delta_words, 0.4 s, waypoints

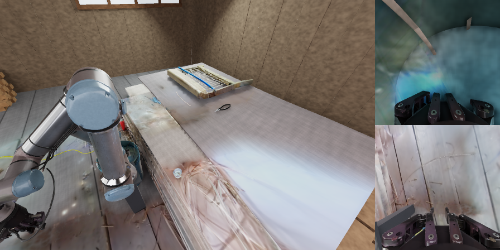R -623 726 192, 3 100 2, -95 3 -32, 32. L -528 1073 745, -4 95 30, 34 29 -89, 3. Camera 919, 0 65 76, 100 0 0

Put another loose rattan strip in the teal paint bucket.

R right 0 close 1 L left 1 down 18 away 11 tipaway 2 cw 22 tipleft 8 close 3
